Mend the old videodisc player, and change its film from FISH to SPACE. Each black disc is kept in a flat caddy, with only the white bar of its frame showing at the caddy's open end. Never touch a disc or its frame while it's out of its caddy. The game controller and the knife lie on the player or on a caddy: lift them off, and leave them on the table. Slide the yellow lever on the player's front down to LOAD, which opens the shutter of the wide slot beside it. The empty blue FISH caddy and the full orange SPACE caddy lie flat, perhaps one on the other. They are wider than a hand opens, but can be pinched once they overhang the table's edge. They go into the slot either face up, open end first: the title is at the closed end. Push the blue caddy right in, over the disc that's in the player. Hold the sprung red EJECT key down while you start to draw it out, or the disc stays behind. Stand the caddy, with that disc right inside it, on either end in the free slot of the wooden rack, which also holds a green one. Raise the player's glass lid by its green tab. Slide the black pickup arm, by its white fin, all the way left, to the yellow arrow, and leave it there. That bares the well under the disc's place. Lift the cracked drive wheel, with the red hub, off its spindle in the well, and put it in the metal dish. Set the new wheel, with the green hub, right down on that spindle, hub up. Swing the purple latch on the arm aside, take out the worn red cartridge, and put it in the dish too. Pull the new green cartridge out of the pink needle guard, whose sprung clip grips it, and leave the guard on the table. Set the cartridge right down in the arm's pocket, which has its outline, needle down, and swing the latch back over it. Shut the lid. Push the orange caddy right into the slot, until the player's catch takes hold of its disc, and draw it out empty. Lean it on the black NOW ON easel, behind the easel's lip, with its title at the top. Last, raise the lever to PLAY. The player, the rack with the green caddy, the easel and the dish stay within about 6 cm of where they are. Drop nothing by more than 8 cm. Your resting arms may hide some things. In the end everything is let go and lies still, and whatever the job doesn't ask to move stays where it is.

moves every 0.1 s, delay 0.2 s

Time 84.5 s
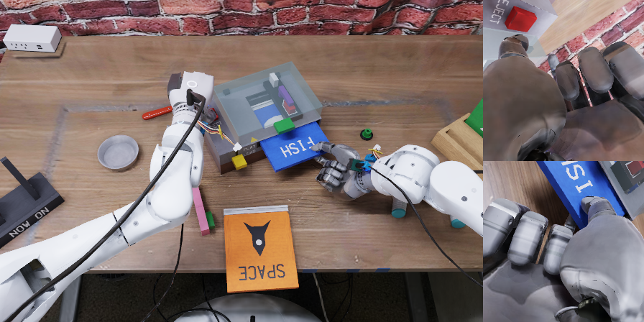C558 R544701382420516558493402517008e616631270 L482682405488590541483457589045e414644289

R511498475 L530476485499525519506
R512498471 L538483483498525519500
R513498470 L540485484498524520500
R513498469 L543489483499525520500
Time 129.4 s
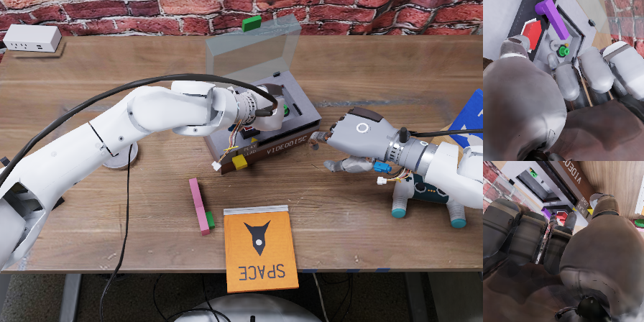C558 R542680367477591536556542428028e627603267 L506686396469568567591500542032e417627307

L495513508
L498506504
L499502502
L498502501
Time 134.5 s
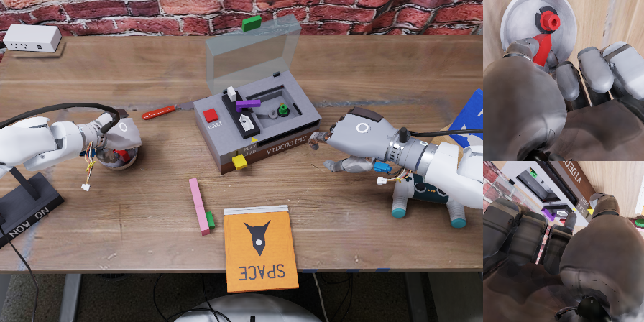C558 R542680367477591536556542428028e627603267 L428713391460586532563501578012e390624283

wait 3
L500500500500500500519
L499500499500500500519
L499500499500500500514
hold
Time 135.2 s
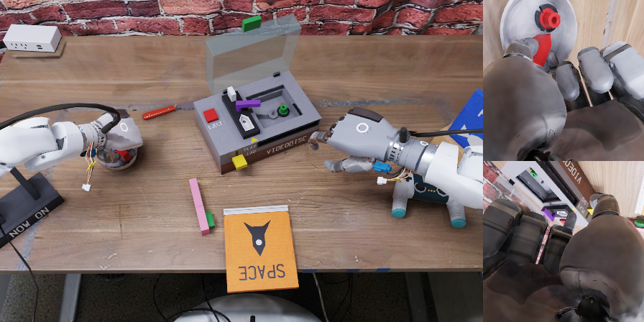C558 R542679367477591536556542428028e627603267 L428713391460586532563501578024e390624283

L500487501
L500476501
L511466496501504500500
L522464490500508500500
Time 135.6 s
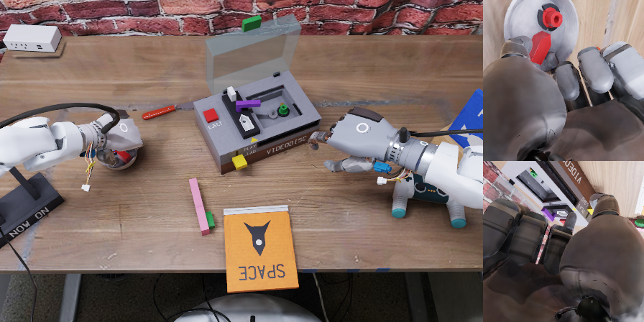C558 R542679367477591536556542428028e627603267 L428710391460586531563501578026e389622283

L537474479499513499500
L545482473499516499500
L549492467499518499500
L549496466499518499500
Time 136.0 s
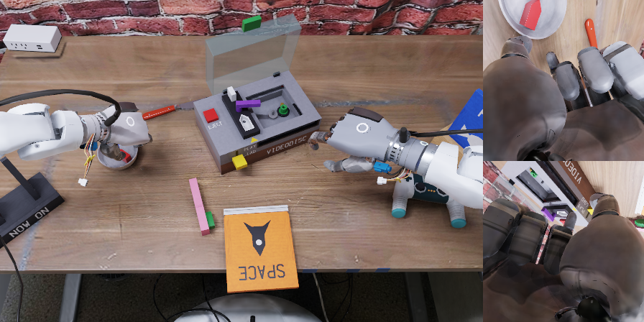C558 R542679367477591536556542428028e627603267 L440700383466587536574502567026e387619281

L547501465499518499500
L548504464498518498500
L549509464498518498500
L548513466499518499500
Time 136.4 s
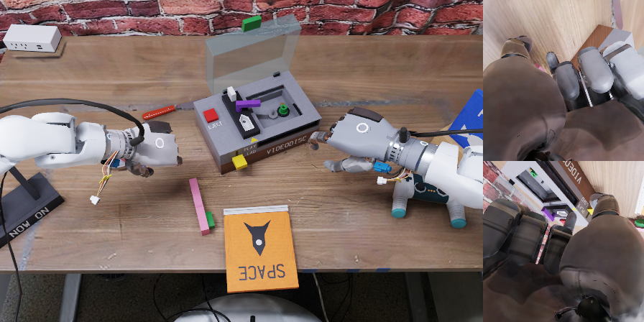C558 R542679367477591536556542428028e627603267 L459699369477588542589501547026e387619282

L539514472499514499500
L532514476499511498500
L516509488499506499500
L506504494
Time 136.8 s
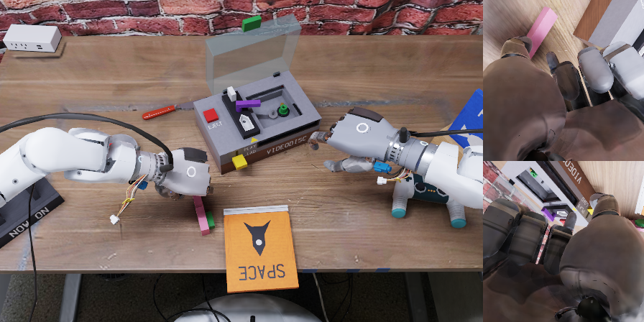C558 R542679367477591536556542428028e627603267 L475704358488589544596499528026e390623284

hold
hold
hold
hold
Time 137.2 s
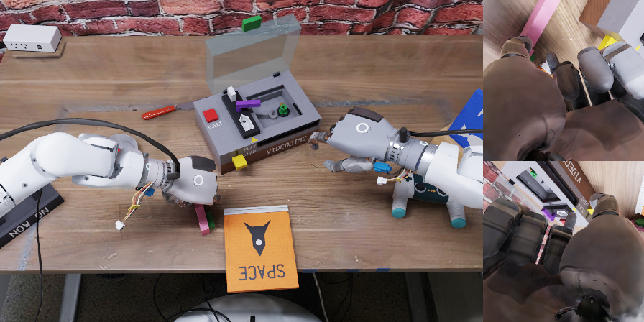C558 R542679367477591536556542428028e627603267 L476705356489589544597499526026e391624285

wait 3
L498509506500500500515
L497517511500501500515
L497522511499500500508
L497522510
L498518508
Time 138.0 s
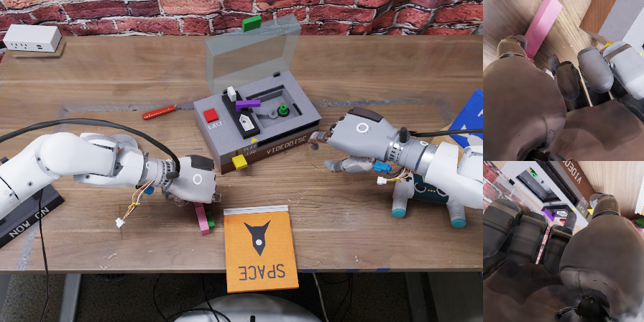C558 R542679367477591536556542428028e627603267 L475710360489589544597499525040e393626286

L499514506
L500507503
L501503501
hold
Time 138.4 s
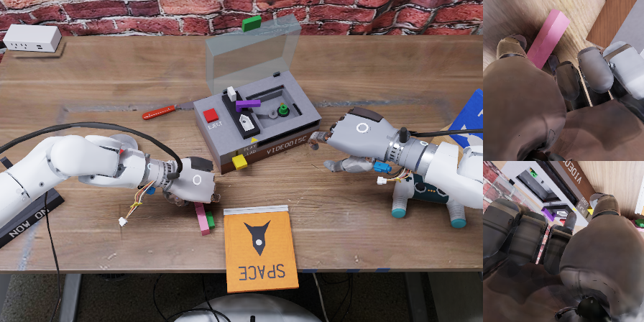C558 R542679367477591536556542428028e627603267 L474716362489589543597500526040e396628288

hold
hold
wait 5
R486499499503496502507 L500500500500501501460
R472499497505492503507 L500499500500501501460
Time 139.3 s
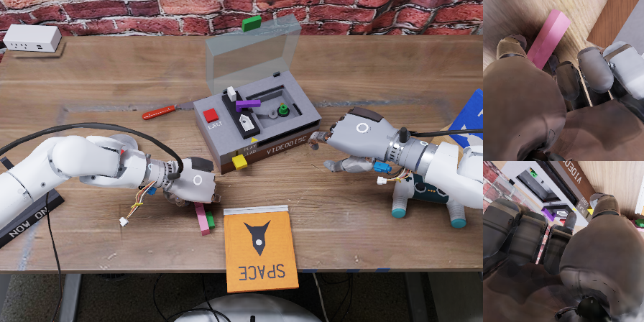C558 R542679367477591536556542428028e626604268 L475716362489589543597499526040e396628288

R456496489508487505500 L500499500500500500488
R450493485510484507500 L500500500500500500488
R448489477511482508500 L499500499500500500488
R451488473511482507500
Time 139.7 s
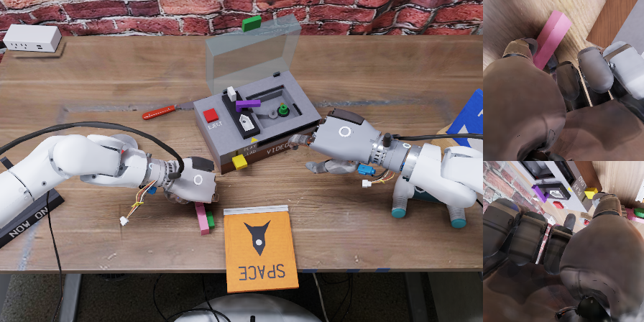C558 R527677364465584541564554445034e624608273 L475716362489589544597500525015e396628289

R454488469511483506500 L500485500
R454488466512484507500e491520505 L501471500499500499490
R461493470510488506500e491521502 L506458505497498489490
R467497477507491505500 L509454506495497479490
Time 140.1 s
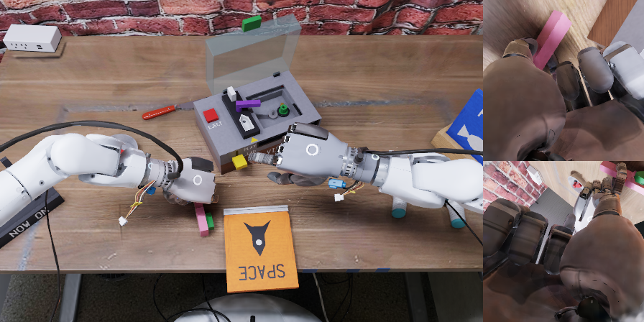C558 R508672352448573544569567472034e621614278 L475711361489590542597500525015e395627288

R482498489504495503500 L507464506493495474490
R494499496 L507474505491494472490
L508482502490493472490
L509485501490493472490
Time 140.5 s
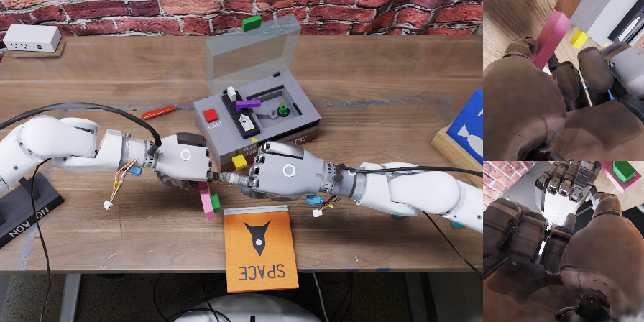C558 R499671346441567544568571482034e618618279 L480695362520592533590469531015e394625287

L507489500492494477490
L505493500494496482490
L502497499497498490490
L500501500499499497490
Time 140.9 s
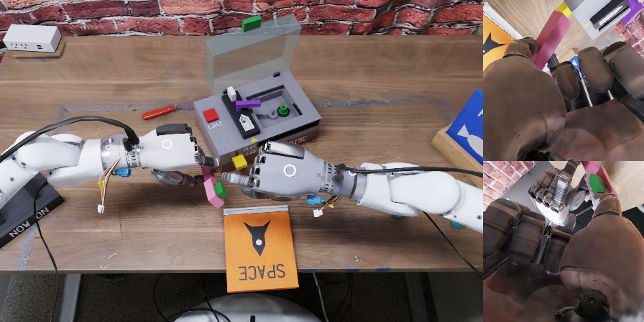C558 R499671346441567544568571482034e618619279 L484689362549584525572445542015e395629287

hold
hold
hold
hold
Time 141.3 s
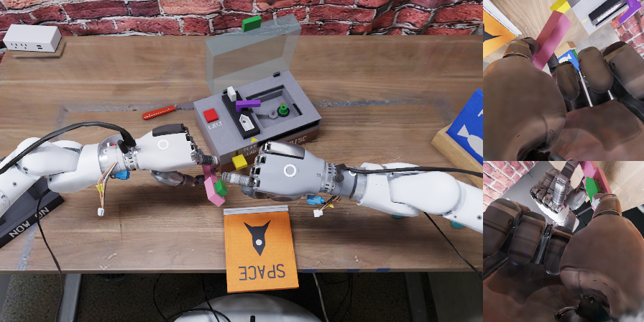C558 R499671346441567544568571482034e617620279 L484689362551583525571444543015e396630287

R494508501500502502500
R488516502500503504500
R483521501500502503500
R483522502
R486517503
R489514503
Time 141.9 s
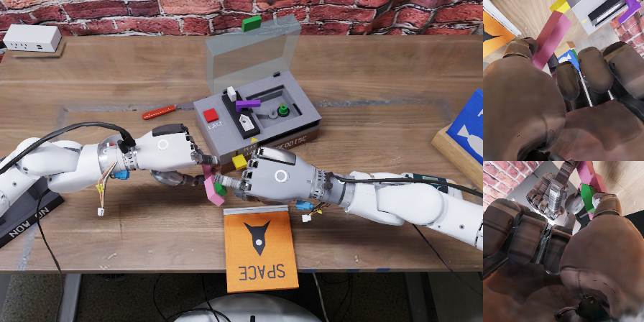C558 R494677348439564547564574482034e614624280 L484689362551583525571444543015e396630287

R494508502
R497504500
R500502499
R499502498
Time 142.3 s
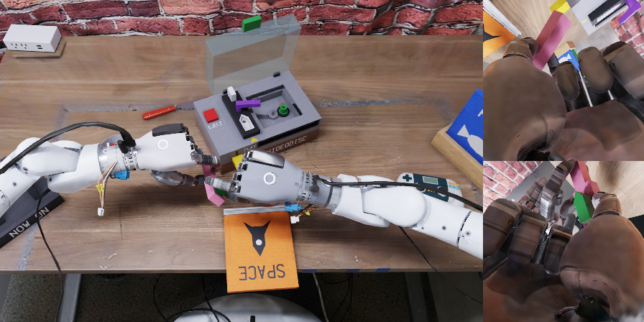C558 R491680349440564547564574481034e612627282 L484689362551583525571444543015e396630287

R499502498
R499502498
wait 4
R500499500500500500465
R500499500500500500465
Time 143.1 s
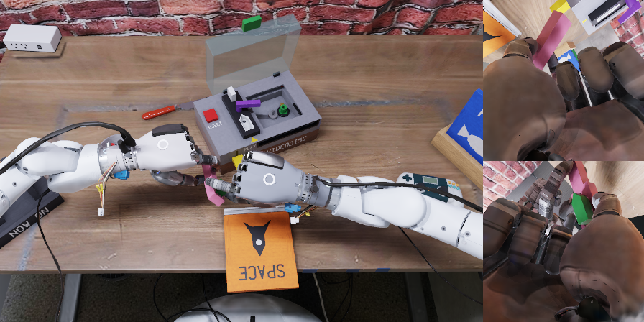C558 R491681349440565547565574481034e611628282 L484689362551583525571444543015e396630287

R500499500500500500490
R500499500500500501490
R500499500500500501490
hold
R503497502
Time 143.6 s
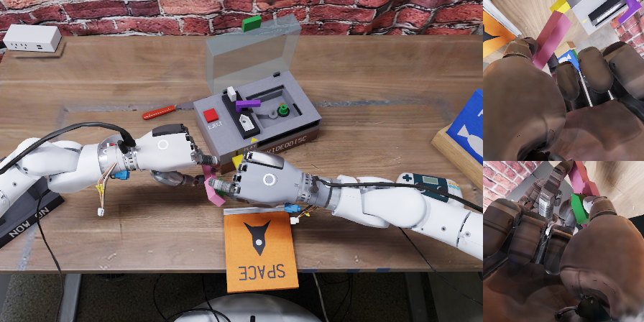C558 R491681349439564547564574481013e612627282 L484689362551583525571444543015e396631287

R507495504
R510493507
R512491509 L499502500
R514489511 L498502500
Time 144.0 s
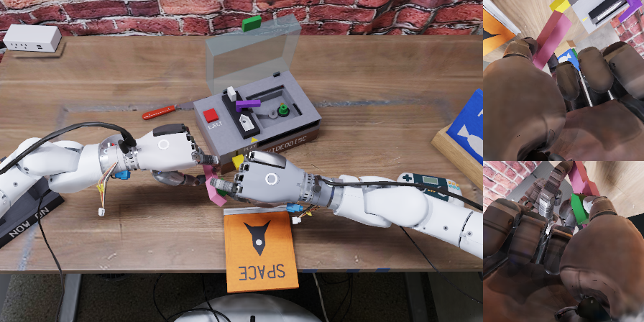C558 R492680349439565546564574481013e612626282 L485689362551582524570443543015e396631287

R515488512 L498501500
R510492509
R505497506
R501499502
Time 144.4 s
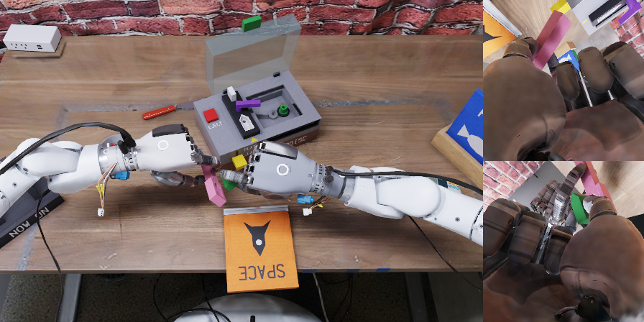C558 R497676352439564546564574481013e614624282 L484689362550583525571444543015e396631286

R501499502
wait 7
R503500511504498495490 L494503500502501506490
R507500522509496491490 L486506499503503512490
R510497539515495486490 L476508500506505519490
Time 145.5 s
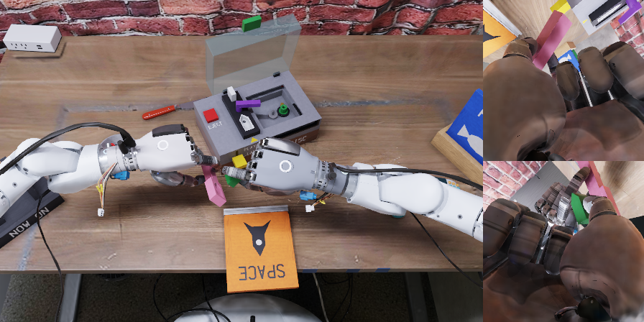C558 R498677353440565547566573483013e613623284 L483690362548584525573446543015e395629286

R512497548519493483490 L471510500509507523490
R510495553520492481490 L469513499510507525490
R508496554520492481490 L469515498509507526490
R505498552520492480490 L470521496508507525490
